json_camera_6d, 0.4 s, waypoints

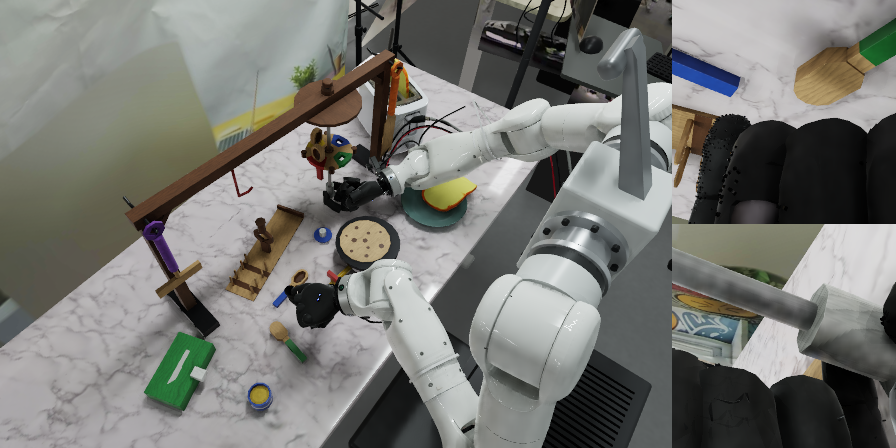R -18 -90 1308, -75 -7 66, 57 -58 59, 20, tips 23 -138 206, 32 -151 190, 12 -122 113, 25 -126 115, 25 -115 98. L -49 170 1069, -1 -2 100, -91 42 0, 44, tips -23 139 194, -12 188 199, -8 130 109, -4 126 98, 9 126 85. Camera 1052, 0 -59 -81
{"right": {"position": [-0.018, -0.090, 1.308], "rotation": [-0.336, -0.813, -0.476, 0.569, -0.578, 0.585], "gripper": 0.020, "thumb": [0.023, -0.138, 0.206], "index": [0.032, -0.151, 0.190], "middle": [0.012, -0.122, 0.113], "ring": [0.025, -0.126, 0.115], "little": [0.025, -0.115, 0.098]}, "left": {"position": [-0.049, 0.170, 1.069], "rotation": [0.417, 0.909, 0.020, -0.909, 0.417, -0.001], "gripper": 0.044, "thumb": [-0.023, 0.139, 0.194], "index": [-0.012, 0.188, 0.199], "middle": [-0.008, 0.130, 0.109], "ring": [-0.004, 0.126, 0.098], "little": [0.009, 0.126, 0.085]}}

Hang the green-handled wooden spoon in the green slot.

{"right": {"position": [-0.018, -0.091, 1.308], "rotation": [-0.336, -0.812, -0.477, 0.568, -0.579, 0.585], "gripper": 0.000, "thumb": [0.022, -0.138, 0.206], "index": [0.032, -0.151, 0.190], "middle": [0.012, -0.122, 0.113], "ring": [0.025, -0.126, 0.115], "little": [0.025, -0.115, 0.098]}, "left": {"position": [-0.093, 0.238, 1.077], "rotation": [0.626, 0.737, -0.255, -0.773, 0.544, -0.327], "gripper": 0.048, "thumb": [-0.023, 0.139, 0.194], "index": [-0.012, 0.188, 0.199], "middle": [-0.009, 0.130, 0.109], "ring": [-0.004, 0.126, 0.098], "little": [0.009, 0.126, 0.085]}}
